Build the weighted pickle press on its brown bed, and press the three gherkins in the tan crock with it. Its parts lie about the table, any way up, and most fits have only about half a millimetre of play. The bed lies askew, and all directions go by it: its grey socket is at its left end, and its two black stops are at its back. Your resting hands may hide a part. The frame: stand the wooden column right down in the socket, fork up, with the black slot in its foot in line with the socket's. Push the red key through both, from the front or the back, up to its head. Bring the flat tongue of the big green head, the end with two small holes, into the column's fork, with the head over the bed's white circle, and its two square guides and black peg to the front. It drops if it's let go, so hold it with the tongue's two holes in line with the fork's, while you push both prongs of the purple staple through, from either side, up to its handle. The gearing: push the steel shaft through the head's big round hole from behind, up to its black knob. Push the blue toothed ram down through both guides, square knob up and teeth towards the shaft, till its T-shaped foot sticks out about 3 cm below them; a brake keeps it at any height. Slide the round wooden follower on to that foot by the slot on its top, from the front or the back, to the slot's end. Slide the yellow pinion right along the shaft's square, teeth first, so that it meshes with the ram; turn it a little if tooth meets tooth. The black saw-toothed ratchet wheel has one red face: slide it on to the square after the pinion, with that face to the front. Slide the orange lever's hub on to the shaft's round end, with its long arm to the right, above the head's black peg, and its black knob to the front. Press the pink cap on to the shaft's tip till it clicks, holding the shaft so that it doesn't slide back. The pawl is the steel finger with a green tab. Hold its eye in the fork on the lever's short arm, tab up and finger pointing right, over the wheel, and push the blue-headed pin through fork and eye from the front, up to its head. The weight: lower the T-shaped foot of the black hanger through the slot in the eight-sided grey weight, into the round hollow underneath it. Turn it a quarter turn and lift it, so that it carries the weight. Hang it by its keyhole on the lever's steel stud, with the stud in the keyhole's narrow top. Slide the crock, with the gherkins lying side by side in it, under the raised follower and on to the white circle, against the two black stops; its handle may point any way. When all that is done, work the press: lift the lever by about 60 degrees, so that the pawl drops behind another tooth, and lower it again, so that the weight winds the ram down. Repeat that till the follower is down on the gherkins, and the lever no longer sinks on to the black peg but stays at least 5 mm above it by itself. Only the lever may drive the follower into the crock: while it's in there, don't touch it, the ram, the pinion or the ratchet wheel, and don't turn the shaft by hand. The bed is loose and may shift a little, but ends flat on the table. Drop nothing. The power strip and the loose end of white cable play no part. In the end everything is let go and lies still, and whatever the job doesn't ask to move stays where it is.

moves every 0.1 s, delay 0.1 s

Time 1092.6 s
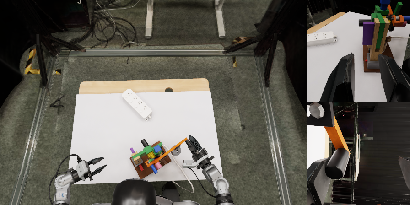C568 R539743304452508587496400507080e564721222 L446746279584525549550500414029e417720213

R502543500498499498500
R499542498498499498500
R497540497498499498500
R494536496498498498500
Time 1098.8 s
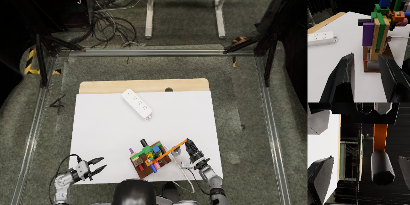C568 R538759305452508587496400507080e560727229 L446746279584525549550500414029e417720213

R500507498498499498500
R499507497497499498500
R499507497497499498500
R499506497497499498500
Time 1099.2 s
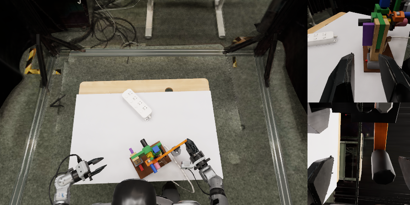C568 R538759304452508587496400507080e560727229 L446746279584525549550500414029e417720213

R499506498
R499505498
R500505498
R500505498
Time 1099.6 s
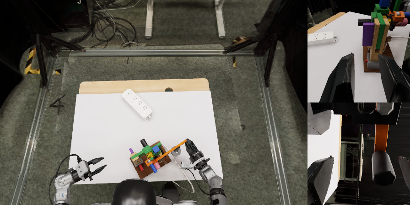C568 R538759304452509587495400507080e560727228 L446746279584525549550500414029e417720213

R500505498
R500505498
R500505498
R501505498
R501506498
R500505498
R500505498
R500504498
R500504498
R500505498
R500504499
R500504499
R500504498
R504503490
R509503481
R508501484
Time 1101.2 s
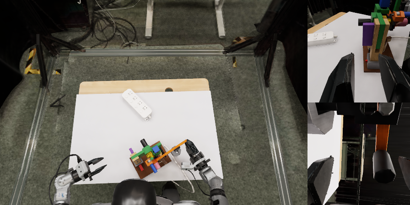C568 R539760301452511587495401509080e560726227 L446746279584525549550500414029e417720213

R507499487
R507499487501500500500
R508500484
R505500490
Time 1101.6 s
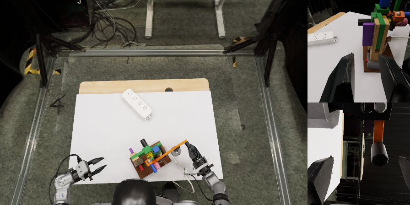C568 R542759297453509588496400508080e562724224 L446746279584525549550500414029e417720213

R504501491
R504502492
R505502490
R504502490
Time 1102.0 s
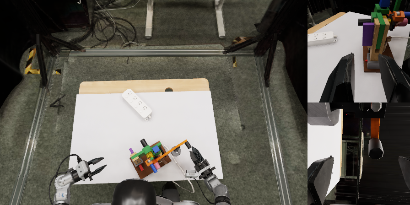C568 R544759294452508588496400507080e562723222 L446746279584525549550500414029e417720213

R505502490
R504502491
R503502493
R502503495
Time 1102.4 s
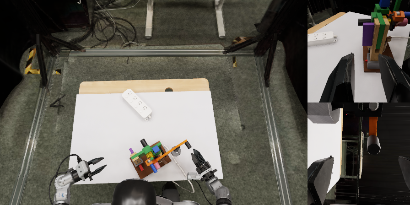C568 R545758292452508588496400507080e563722221 L446746279584525549550500414029e417720213

R501503497
R501504497
R501504497
R501504497
R501504497
R501504497
R501504497
R501504498
R501504498
R501504498
R501504498
R501504498
R501504498
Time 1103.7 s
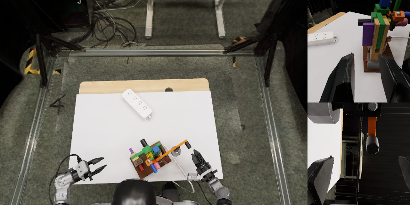C568 R545758292452508587496400507080e563721220 L446746279584525549550500414029e417720213

R501504498
R501503498
R501503498
R501503499
R501503499
R500502499
R500502499
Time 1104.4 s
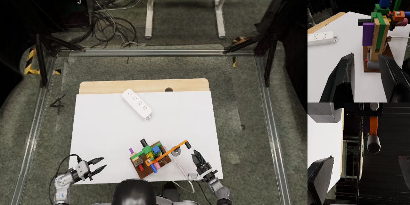C568 R545759291452509587495400508080e563721220 L446746279584525549550500414029e417720213

R500502499
R500502499
R500502499
R500502499
R500502499
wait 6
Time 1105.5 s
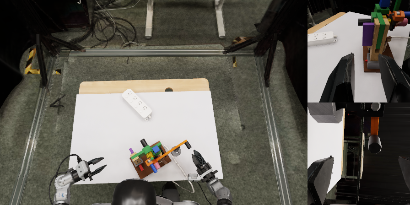C568 R545759291452510587495400508080e563721220 L446746279584525549550500414029e417720213

hold
hold
hold
hold
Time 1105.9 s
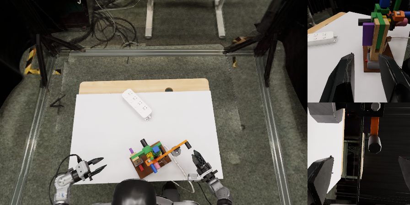C568 R545759291452510587495400508080e563721220 L446746279584525549550500414029e417720213

done
